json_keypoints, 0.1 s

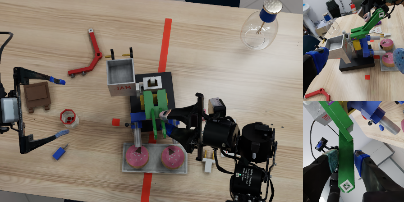R 265 -24 168, 20 93 -31, -60 -14 -79, 20. L 251 172 234, 25 -96 -14, -93 -20 -30, 91. Camera 60 -25 895, 32 4 -95, 12 -99 0
{"right": {"points": [241.2, -135.7, 205.9, 277.3, -21.5, 184.2, 253.1, -27.1, 152.3]}, "left": {"points": [220.7, 287.4, 250.4, 198.9, 161.2, 217.4, 302.2, 183.3, 250.9]}}

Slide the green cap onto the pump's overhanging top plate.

{"right": {"points": [242.4, -134.4, 205.5, 274.2, -21.1, 178.2, 258.2, -24.9, 157.0]}, "left": {"points": [220.8, 287.1, 250.5, 198.8, 161.0, 217.4, 302.3, 183.1, 251.0]}}
